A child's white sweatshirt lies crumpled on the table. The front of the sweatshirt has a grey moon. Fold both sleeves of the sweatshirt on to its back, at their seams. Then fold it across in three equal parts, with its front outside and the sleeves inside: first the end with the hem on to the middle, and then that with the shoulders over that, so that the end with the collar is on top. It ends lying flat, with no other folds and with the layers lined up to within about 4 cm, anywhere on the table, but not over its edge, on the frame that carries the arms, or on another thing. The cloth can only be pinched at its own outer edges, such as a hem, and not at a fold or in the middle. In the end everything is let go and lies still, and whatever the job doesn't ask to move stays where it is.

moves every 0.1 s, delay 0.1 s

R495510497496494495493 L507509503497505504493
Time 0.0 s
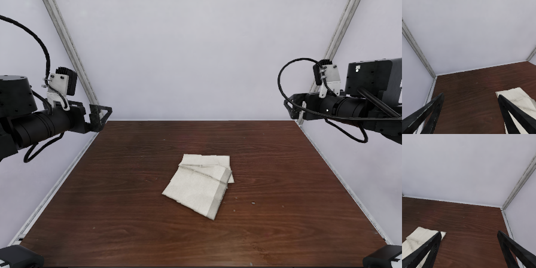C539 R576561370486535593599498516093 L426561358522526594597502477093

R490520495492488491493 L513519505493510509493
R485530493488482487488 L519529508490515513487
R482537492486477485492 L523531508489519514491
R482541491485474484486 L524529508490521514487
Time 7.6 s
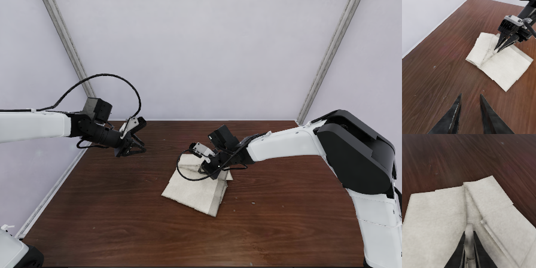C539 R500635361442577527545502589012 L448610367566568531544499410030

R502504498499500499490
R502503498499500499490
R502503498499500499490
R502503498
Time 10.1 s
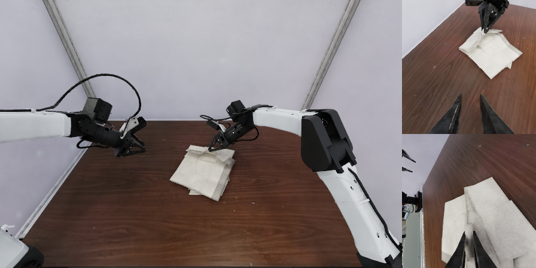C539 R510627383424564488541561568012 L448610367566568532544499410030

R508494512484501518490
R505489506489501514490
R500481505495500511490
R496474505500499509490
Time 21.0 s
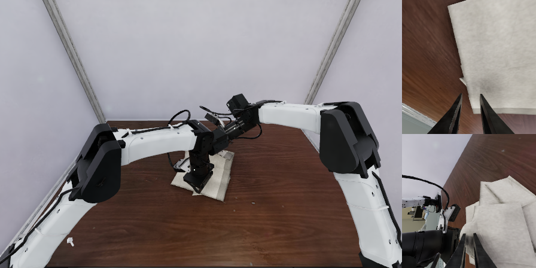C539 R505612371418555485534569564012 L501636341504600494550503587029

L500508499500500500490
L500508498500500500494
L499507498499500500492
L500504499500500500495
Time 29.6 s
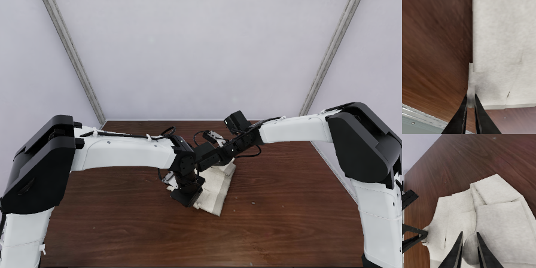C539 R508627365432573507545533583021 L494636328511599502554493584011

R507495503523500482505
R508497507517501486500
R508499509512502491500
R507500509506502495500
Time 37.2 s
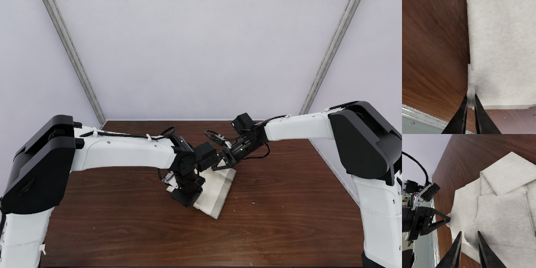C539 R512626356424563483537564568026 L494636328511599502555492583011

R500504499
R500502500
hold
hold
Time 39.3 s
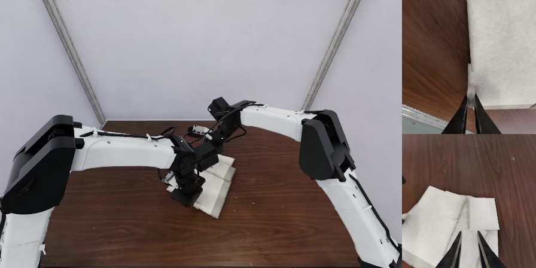C539 R502625374445584502510505599026 L494636328511599502555492583011

hold
R500498500
R499497500
R499496500
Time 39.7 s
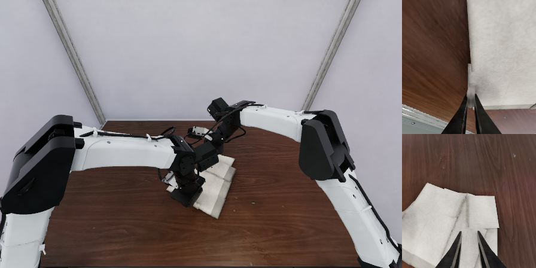C539 R502625374448585503510503599026 L494636328511599502555492583011

R499496501
R499497501
R500498500
hold
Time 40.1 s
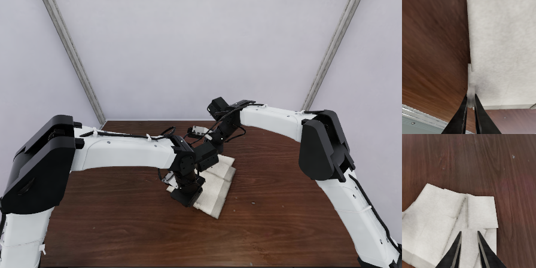C539 R502625374447585503510503599026 L494636328511599502555492583011

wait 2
R491510502
R482521504
R482525504
R485530503
R493525501
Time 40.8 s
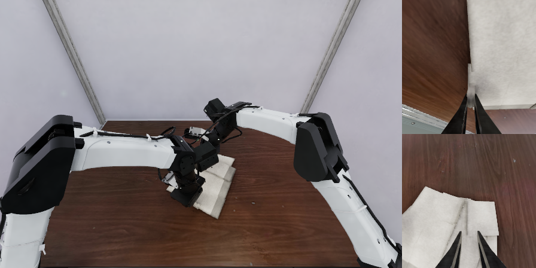C539 R498627374447585503509502600026 L494636328511599502555492583011

R498516504
R500512504
R501513503
R501513502499501499492
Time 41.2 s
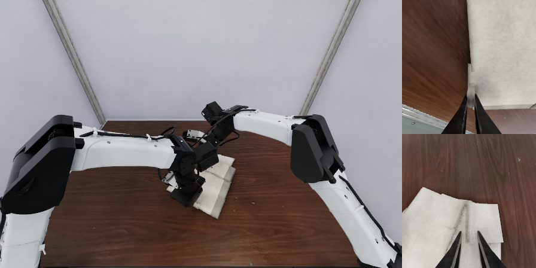C539 R497629374446584503509502600026 L494636328511599502555492583011

R502514502499501499492
R502514501498501499491
R502513500498501499495
R502511498498501499493
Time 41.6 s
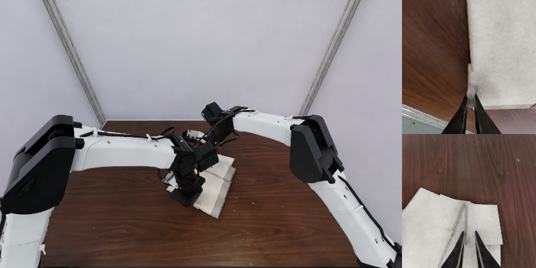C539 R496630375446584504509501600016 L494636328511599502555492583011

R502506498499501499495
R501501500500500500487
R500498501500500500489
R499496501501500501490
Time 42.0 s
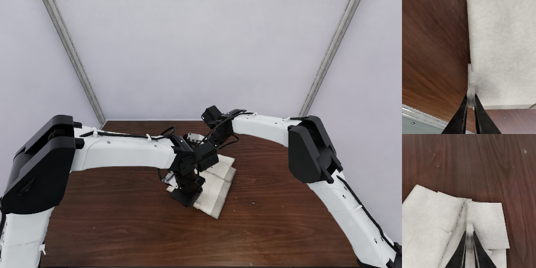C539 R497633374447585503510503599011 L494636328511599502555492583011

R499496500501500501490
R499497500500500500490
R500497500
R500497500
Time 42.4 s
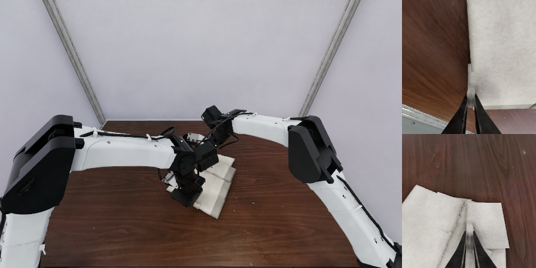C539 R497633375447585503510503599011 L494636328511599502555492583011

R500497500
R500497500
R499497500
R499497501
R499497501
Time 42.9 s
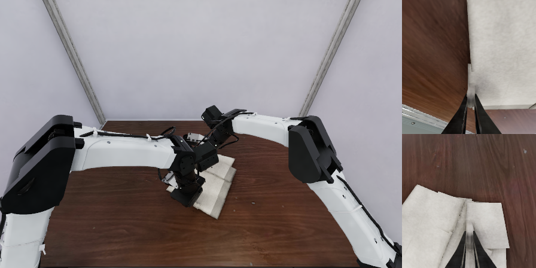C539 R497633374447585502510503599011 L494636328511599502555492583011

hold
hold
R500502500
hold
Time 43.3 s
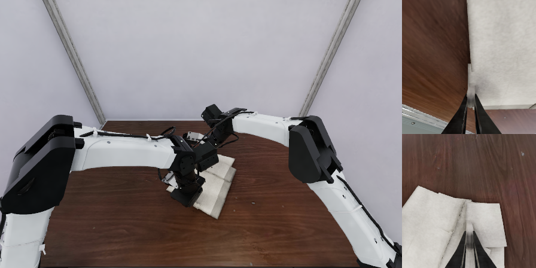C539 R497632375447585503510503599011 L494636328511599502555492583011

hold
hold
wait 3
R503488501497502501490 L500499498500502500490
R507476502494503502490 L499499496500503500490
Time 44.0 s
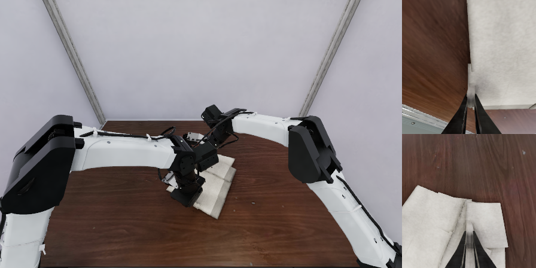C539 R497633375447585502510503599011 L494636328511599502555492583011

R513467500491507502490 L498499493500507500490
R521464497488510503490 L496499491500510500490
R530469492484514503490 L496498488500513500490
R534464488484517504490 L497495485500516499490
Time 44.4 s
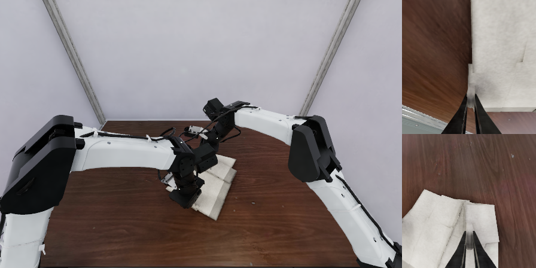C539 R499627376447585501517509598011 L493637327509600501558494581011

R535458486483518507490 L499495483500518499490
R535455484483518510490 L499495482500518498490
R534457485483518512490 L499496482500519498490
R535465485482518512490 L498497482500518498490
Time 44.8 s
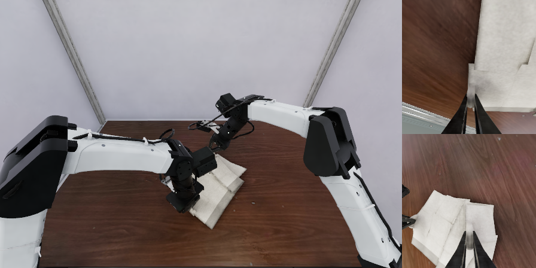C539 R511621374446584497534525591011 L491637322509600499570494572011

R522473489487513510490 L501496488500514498490
R509477492493507509490 L503497493500509498490
R499481494498502507490 L503497497500505498490
R497483493500500506490 L503497498500503498490
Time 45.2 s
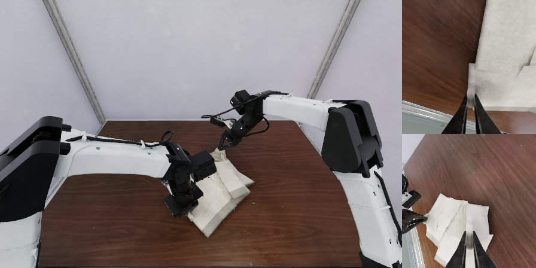C539 R519617374442581495546538580011 L491636319509600498578495563011

R497484493501499505490 L503497498
R497484493501499505490 L503497498
R498484494501499505490 L503497498
R498486497502499504490 L502498499
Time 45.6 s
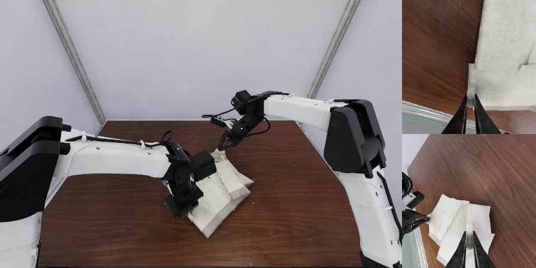C539 R519615372440580494545540580011 L491636319509600497579494562011

R499492499 L501499499
R499500500
R500505500
R501506500
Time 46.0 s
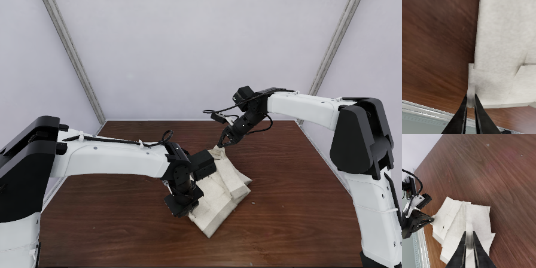C539 R518611372437577495543540581011 L491636319511599498579493561011

R501506500
R501505500
R500505500
R501505500
R501504501
R501504501
R500503500
R500503500
R508500504492504503490 L500500499500501500490
R516496509485508508490 L500500497500503500490
R520496512480510511490 L500500496500504500490
R524496517478512513490 L500499496500505500490
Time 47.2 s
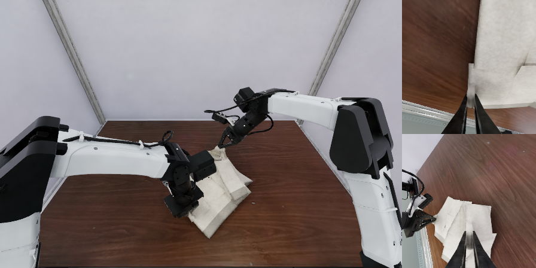C539 R520612372435575492544546577011 L491636318510599497580493560011

R522497517479511514490 L500499497500504500490
R518497514480509515490 L500498497500504500490
R509495508485505512490 L499498497
R503493504490503509490 L499499497
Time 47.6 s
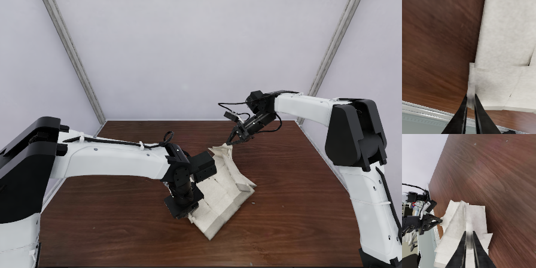C539 R527614378426566487547564561011 L491636318510599497582493558011

R499490500495501506490 L499499498
R497488499497500504490 L499499498
R498490500498500503490 L499498498
R498490501 L499498498
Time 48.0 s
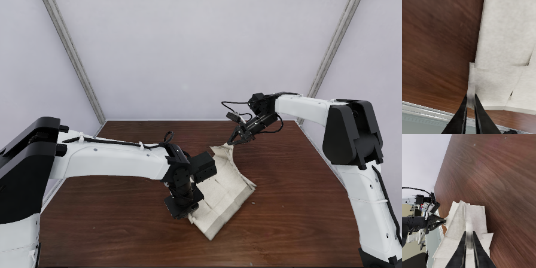C539 R528614378424563485545569557011 L491636317510599497582493557011

R499492501 L499499499
R500496501
hold
R501503501
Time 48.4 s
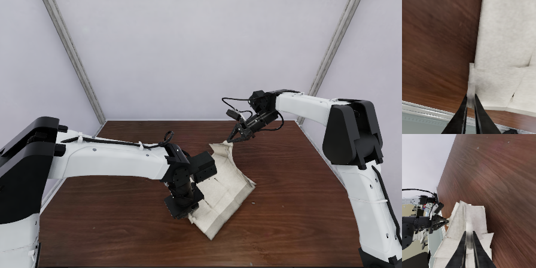C539 R527611378422561484543570557011 L492636317511599497582493556011

R501503501
R501501502
R501499502
R501499502
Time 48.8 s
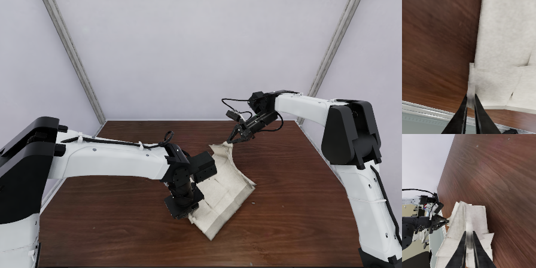C539 R527612378422561483544571556011 L492636317511599497583493556011

hold
hold
hold
hold
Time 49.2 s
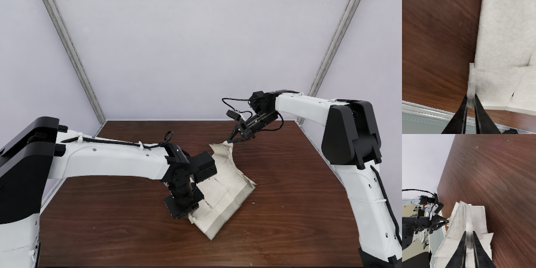C539 R528612379422561484544571556011 L492636317511599497583493556011

hold
L503501504
L507502508
L510503512
L514504515
L511507512500500501514
L505509509499500502511
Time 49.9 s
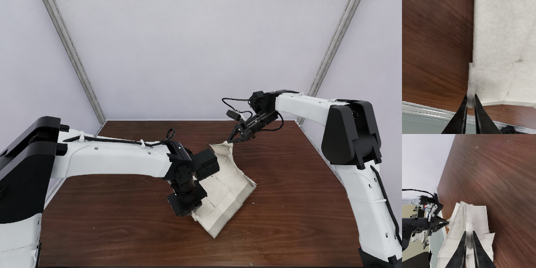C539 R528612379422561484544571556011 L495635319513599498583490555011

L500508507499499502510
L500506507
L501506508
L501506508
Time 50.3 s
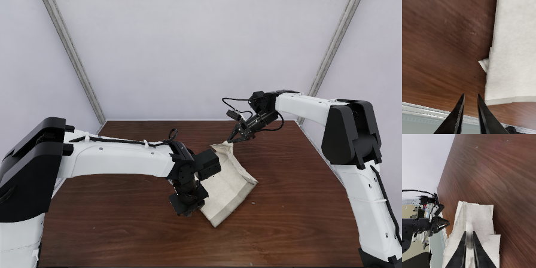C539 R528612379422561484544571556011 L495635319512599497583491554022

L501505508500498501508
L501504506501499501508
L501501503501500501505
hold
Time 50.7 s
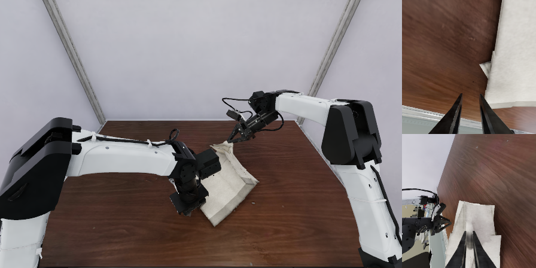C539 R528612379422561484544571556011 L495637321511599497583493556029

hold
hold
L499488499
L499476499
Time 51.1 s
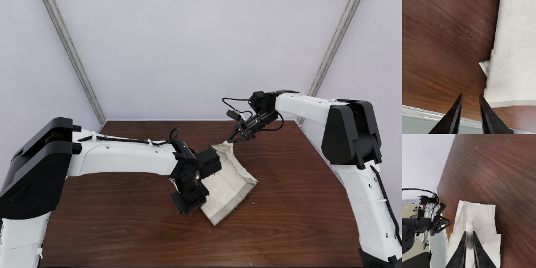C539 R528612379422561484544571556011 L495636321511599497583493556029

L501460502504500496500
L503449504507500492500
L505437507512499486506
L509425511517499480506
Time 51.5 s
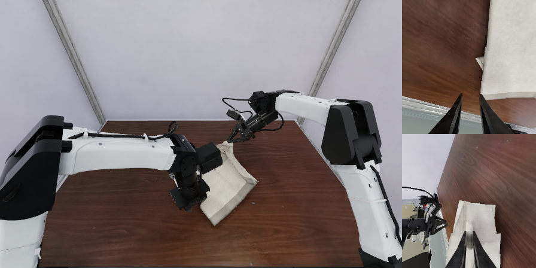C539 R528612379422561484544571556011 L496630321513599498583490555030

L515426518520498476506
L519434521521498476500
L523448525521498476500
L527456529520498477500
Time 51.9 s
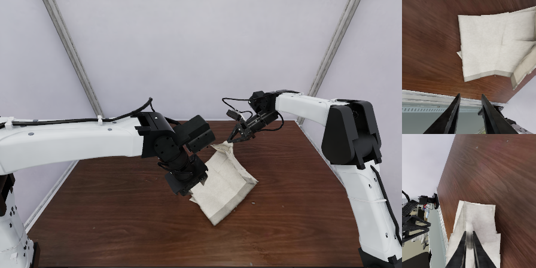C539 R528612379422561484544571556011 L499608326532593515578465552036

L521470523516499482500
L515476517512499486500
L508482511508499490500
L504485507506499493500
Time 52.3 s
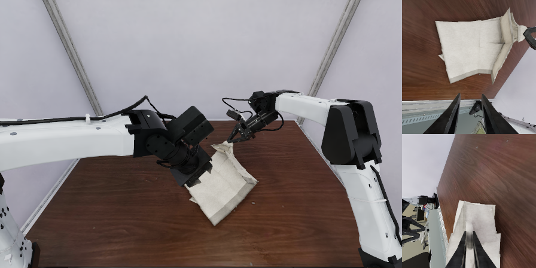C539 R528612379422561484544571556011 L504603331543587526572450548036

L503486506505499494500
L502486506505499494500
L502487505504499495500
L502491504503500496500
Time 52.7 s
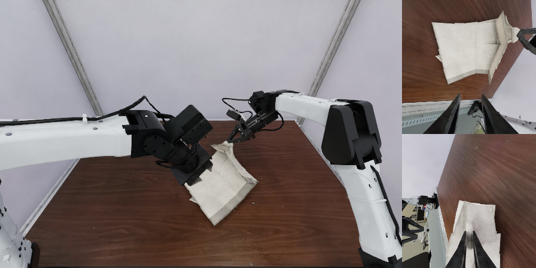C539 R528612379422561484544571556011 L505601332545585528571447547036

L502496503
hold
L499504500
L499503499
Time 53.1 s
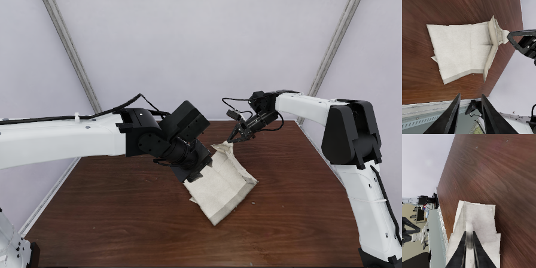C539 R528612379422561484544571556011 L505598333548582531569443545036

L499503499
L500502499
L500503499
L500502499
L500502499
L500502499
L500502499
L509503510502502502500
L519504521505505504500
L529504531508507506505
L533504537510508507505
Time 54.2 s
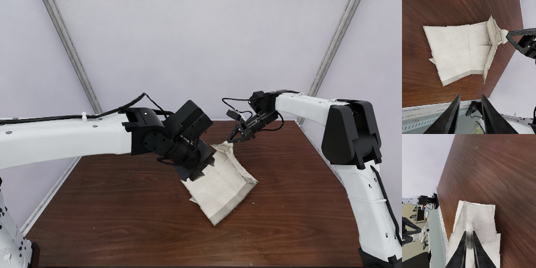C539 R528612379422561484544571556011 L508599336547582531570443543037

L530504535511509507505
L527504533511509507500
L522508527509507506500
L519512522507505506500
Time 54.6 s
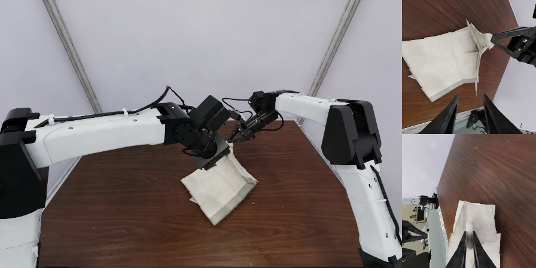C539 R528612379422561484544571556011 L518601347546582535576443531042

L515519515504503505500
L515521512503502503500
L510515508
L508505506
